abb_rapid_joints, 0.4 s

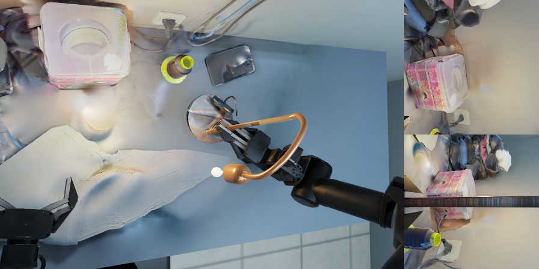R joints -66 -69 134 -98 -52 -57 -3, 336 -189 154, 57 81 -15, 82 -57 -3, 11. L joints 68 11 7 -148 7 1 -2, 254 228 217, 95 -14 -27, -15 -99 -3, 107. Camera 299 198 852, 2 -42 -91, -1 -91 42
T_ROB_R: MoveAbsJ [-65.6,-68.6,134.4,-97.8,-51.7,-56.5,-3.0], vmax, fine, tool0;
T_ROB_R: g_MoveTo 10.8;
T_ROB_L: MoveAbsJ [67.8,11.2,7.0,-148.0,6.9,1.1,-1.9], vmax, fine, tool0;
T_ROB_L: g_MoveTo 106.6;

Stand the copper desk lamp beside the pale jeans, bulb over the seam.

T_ROB_R: MoveAbsJ [-60.3,-64.1,127.3,-100.5,-46.5,-51.2,-8.2], vmax, fine, tool0;
T_ROB_R: g_MoveTo 0.0;
